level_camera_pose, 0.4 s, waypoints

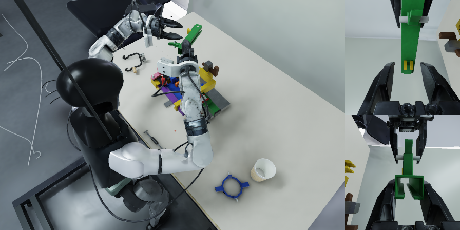R 44 462 540, -5 0 100, -3 -100 0, 26. L 24 461 606, 93 -3 -36, 3 100 -1, 37. Camera 824, 0 85 52, 100 0 0
R511616385495500600497400500026 L506615401593497464503600499037

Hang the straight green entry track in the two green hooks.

R511616385496501600497400501000 L506616401593497462503600499039
